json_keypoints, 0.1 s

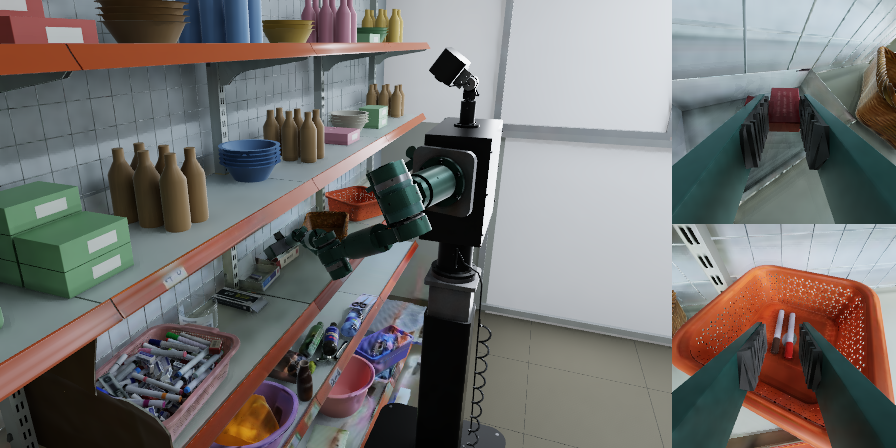R 458 -749 133, 81 -10 -58, -12 -99 -1, 28. L 606 -116 52, 60 -60 -53, -53 -79 30, 24. Camera -225 1396 779, 35 -87 -34, -93 -37 0
{"right": {"points": [360.7, -737.9, 202.7, 460.9, -725.7, 133.6, 455.0, -773.2, 133.3]}, "left": {"points": [534.0, -43.5, 115.0, 594.2, -133.3, 58.5, 617.8, -98.3, 45.3]}}

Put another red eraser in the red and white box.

{"right": {"points": [360.7, -737.9, 202.7, 460.9, -725.6, 133.4, 455.0, -773.3, 133.2]}, "left": {"points": [532.3, -44.7, 114.0, 589.4, -138.9, 59.0, 618.7, -95.6, 42.6]}}
